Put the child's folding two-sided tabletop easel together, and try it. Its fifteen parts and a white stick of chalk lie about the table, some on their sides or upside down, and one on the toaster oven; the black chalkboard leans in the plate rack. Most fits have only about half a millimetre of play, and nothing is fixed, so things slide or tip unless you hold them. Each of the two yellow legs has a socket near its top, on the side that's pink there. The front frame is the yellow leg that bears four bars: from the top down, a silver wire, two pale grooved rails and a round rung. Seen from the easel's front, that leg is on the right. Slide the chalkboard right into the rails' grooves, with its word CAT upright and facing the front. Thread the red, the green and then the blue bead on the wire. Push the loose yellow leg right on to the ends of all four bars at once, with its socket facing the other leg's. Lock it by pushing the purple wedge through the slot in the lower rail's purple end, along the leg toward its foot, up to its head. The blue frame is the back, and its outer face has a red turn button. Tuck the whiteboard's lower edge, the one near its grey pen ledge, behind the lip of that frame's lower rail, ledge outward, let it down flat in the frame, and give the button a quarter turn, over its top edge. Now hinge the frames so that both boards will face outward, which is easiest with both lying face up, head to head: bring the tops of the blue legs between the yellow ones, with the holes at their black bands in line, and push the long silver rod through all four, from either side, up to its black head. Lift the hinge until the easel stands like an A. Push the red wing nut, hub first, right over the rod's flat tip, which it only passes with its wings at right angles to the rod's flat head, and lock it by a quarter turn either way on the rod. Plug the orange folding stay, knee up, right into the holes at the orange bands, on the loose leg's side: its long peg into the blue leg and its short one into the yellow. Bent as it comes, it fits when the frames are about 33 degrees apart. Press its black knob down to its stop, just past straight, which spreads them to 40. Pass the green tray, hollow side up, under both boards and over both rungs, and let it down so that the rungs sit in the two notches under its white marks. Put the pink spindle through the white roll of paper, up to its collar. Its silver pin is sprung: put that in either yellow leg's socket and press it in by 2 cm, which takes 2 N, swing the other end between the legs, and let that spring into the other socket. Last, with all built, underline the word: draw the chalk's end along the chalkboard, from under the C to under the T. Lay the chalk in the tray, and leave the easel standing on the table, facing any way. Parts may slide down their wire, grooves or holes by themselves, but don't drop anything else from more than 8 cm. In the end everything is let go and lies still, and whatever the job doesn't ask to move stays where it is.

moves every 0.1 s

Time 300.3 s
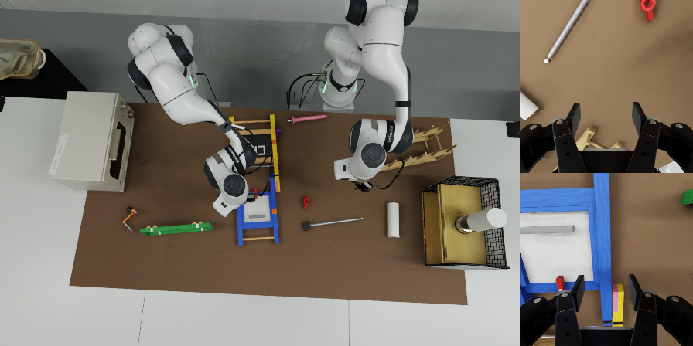C575 R476848317498600504400498497055e418749412 L583824330504600503427501569064e591725444

R507494489496497498500 L473519465501514499500
R508491489496497498500 L469521462500516499500
R508490489496497498500 L474518467500513499500
R508490489496497498500 L473520466500514498500
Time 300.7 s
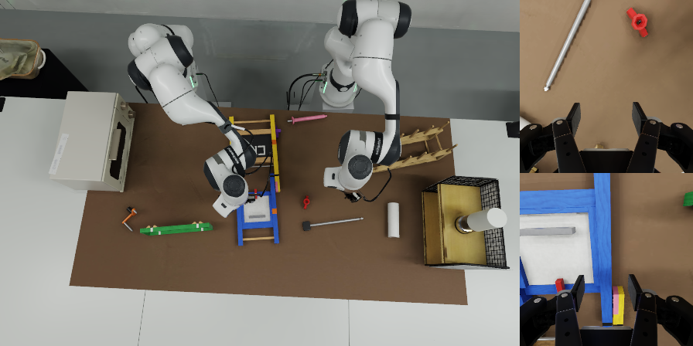C575 R477849316499600503400499496055e418750412 L576829323505600503438501578064e586728435

R507490490496497498500 L472520464500515498500
R505493494497498499500 L469522461500516499500
R503495497 L474518467500513499500
R501498500 L473520466501513499500
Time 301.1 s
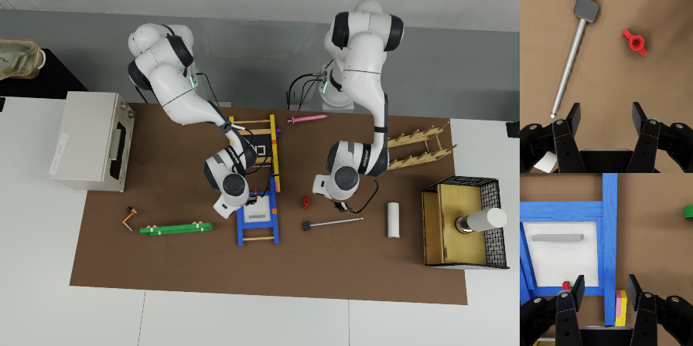C575 R478847314500600500400500494055e418750412 L568834316506600503449501586064e581733428

L472521464501515499500
L468523461500517499500
R498499500 L474519467500513499500
R498499501 L473521466500513499500
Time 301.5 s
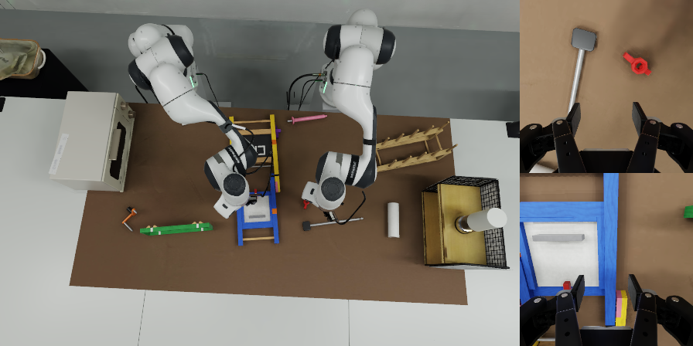C575 R478847313500600500400500494055e418750412 L561839309507600502461501592064e576738421

L474520465500514499500
L474519465500514500500
L476519468501513500500
L482515474501509500500
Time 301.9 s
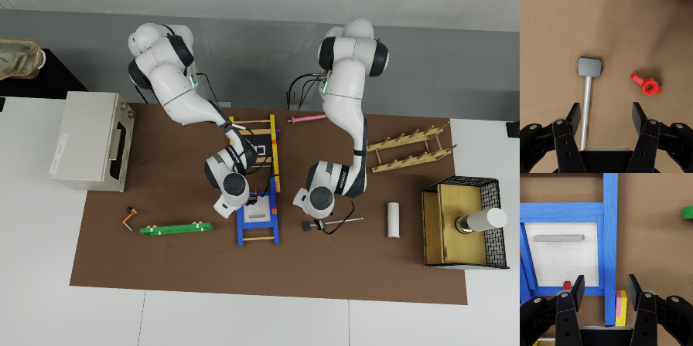C575 R478846313500600500400500494055e418749412 L553845302508600501474501596064e572744414

R499501502 L486513478501508500500
R499501502 L488510481501507500500
R499501501 L488508484501506500500
L489507486501506500500
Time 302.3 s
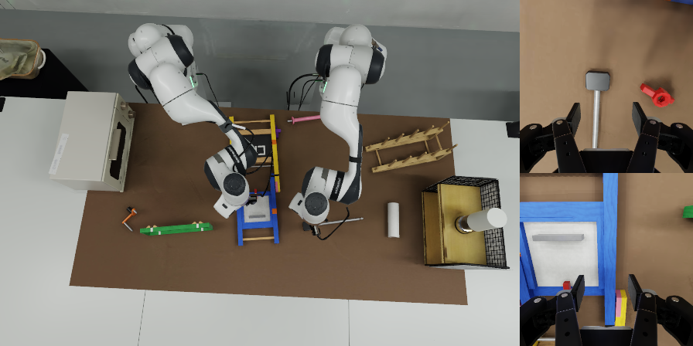C575 R478846313500600500400500494055e418749412 L550848298508600500479501598064e571748410

L490506488502505500500
L491506489502505499500
L491506489502504499500
L491507489502504499500
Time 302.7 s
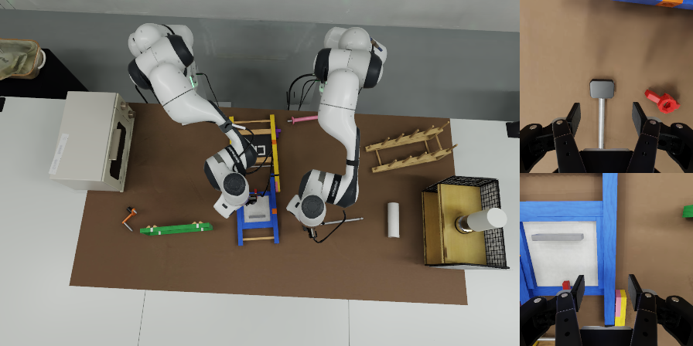C575 R478847314500600500400500494055e418749412 L548849296508600500483501599064e570750408

L493506491502504499500
L496505493502503500500
L498503495
L499502496
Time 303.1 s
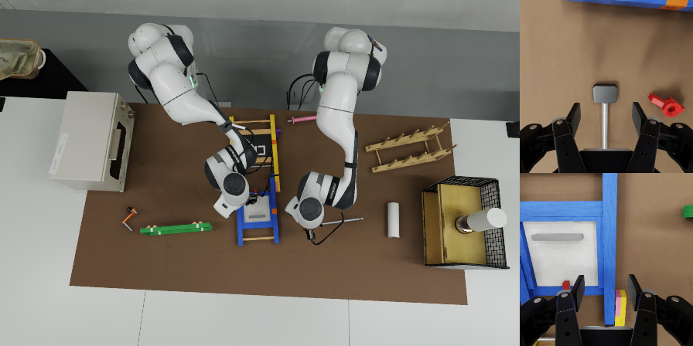C575 R478846314500600500400500494055e418749412 L547850294508600500485501599064e569752406

L498501497
L497501498
L497502498
L498502498
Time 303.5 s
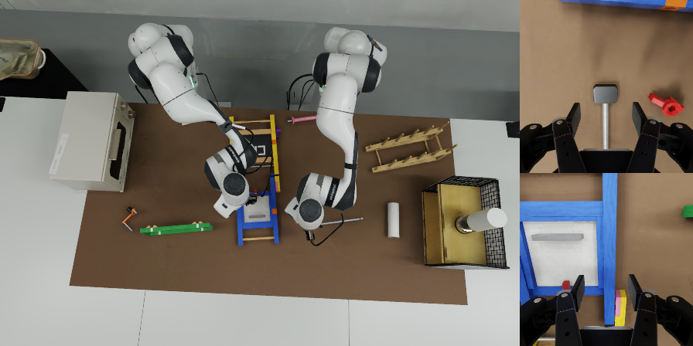C575 R478846314500600500400500494055e418749412 L546850294508600501486500599064e569753406

L499501498
hold
hold
hold
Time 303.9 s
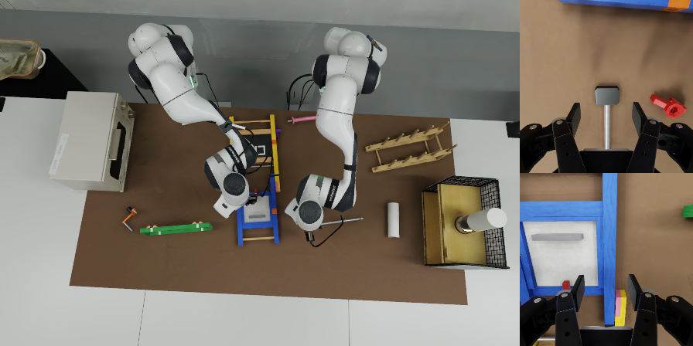C575 R478846314500600500400500494055e418749412 L546850293508600502486499599064e569754405

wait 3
R500510500
R499517500
R499522500
R500523498
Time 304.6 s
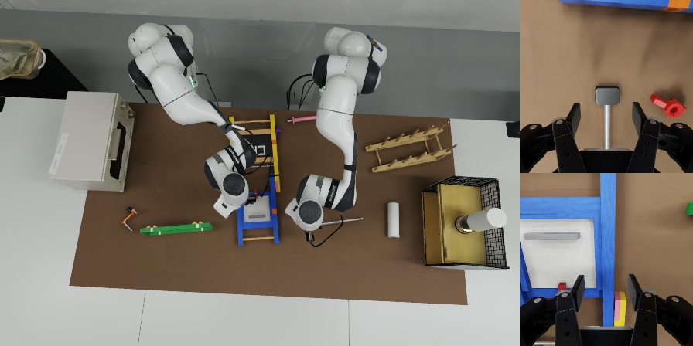C575 R477850314500600500400500494055e418750412 L546850293508600502486499599064e569754405

R501521497
R502519496
R503516496500499500500
R503515496
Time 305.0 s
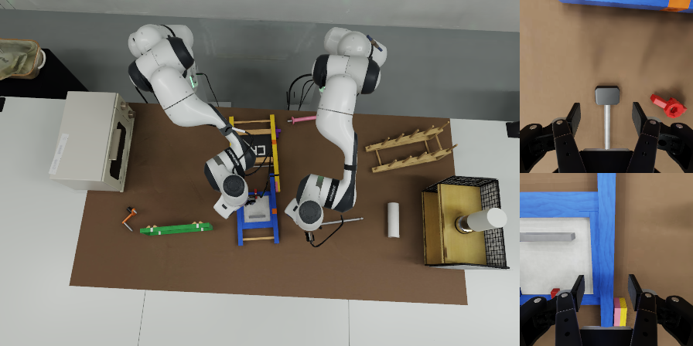C575 R477854315500600501400500494055e418751411 L546850293508600502486499599064e569754405

R503514496
R504514496
R503512496
R503509496
